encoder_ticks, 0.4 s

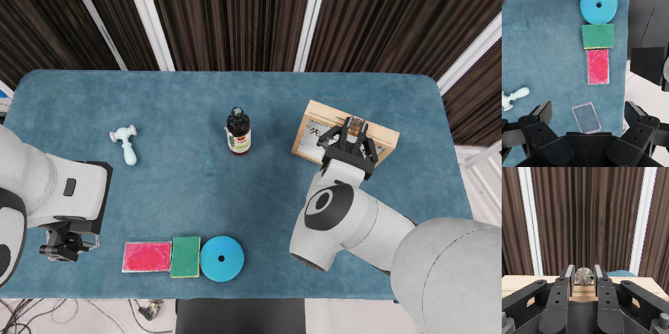R joints 11 3 2 -150 -140 117 117, 572 -246 238, 92 -39 -11, -39 -92 1, 22. L joints 1 -42 -1 -153 1 112 45, 330 255 318, 1 3 -100, -100 1 -1, 85. Camera 225 -14 837, 37 0 -93, 3 -100 1
2168,2084,2070,340,459,3383,3382,22,2056,1572,2040,302,2059,3327,2560,85

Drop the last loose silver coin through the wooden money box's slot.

2168,2087,2070,346,459,3385,3386,12,2056,1572,2040,302,2059,3327,2560,85
